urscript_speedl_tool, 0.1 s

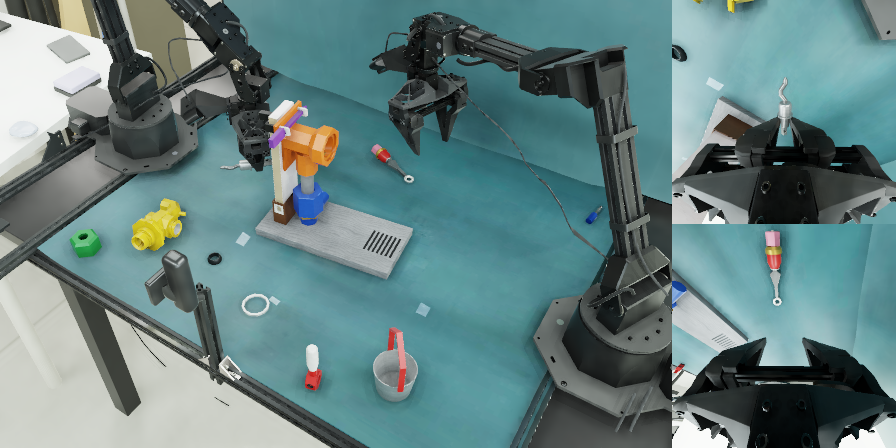R 168 688 958, 8 99 -12, 81 0 59, 63. L -149 735 953, 2 100 -3, -19 3 98, 13. Camera 796, 0 69 73, 100 0 0

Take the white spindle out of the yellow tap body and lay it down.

speedl(in_tool([0.000, 0.000, 0.000, 0.00, 0.00, 0.00]), a=5) # right
rq_move(15) # right
speedl(in_tool([-0.045, 0.081, -0.002, 0.00, -0.02, -0.26]), a=5) # left
rq_move(255) # left
